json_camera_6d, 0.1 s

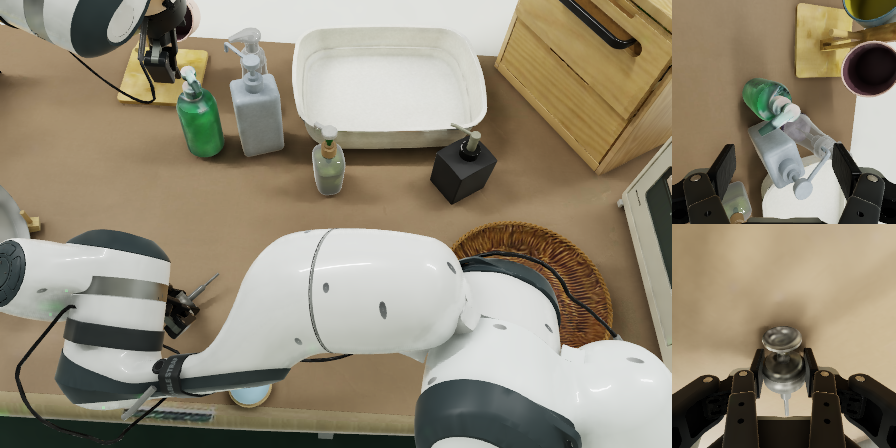R -240 127 887, 28 23 93, -66 -66 36, 36. L -232 -254 815, -7 15 99, 5 -99 16, 78. Camera 851, 4 -52 -86
{"right": {"position": [-0.240, 0.127, 0.887], "rotation": [-0.693, 0.720, 0.034, -0.663, -0.655, 0.361], "gripper": 0.036}, "left": {"position": [-0.232, -0.254, 0.815], "rotation": [-0.996, -0.059, -0.060, 0.049, -0.987, 0.156], "gripper": 0.078}}

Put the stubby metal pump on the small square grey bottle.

{"right": {"position": [-0.240, 0.123, 0.877], "rotation": [-0.691, 0.722, 0.036, -0.664, -0.654, 0.362], "gripper": 0.000}, "left": {"position": [-0.232, -0.254, 0.814], "rotation": [-0.996, -0.060, -0.060, 0.049, -0.986, 0.156], "gripper": 0.078}}
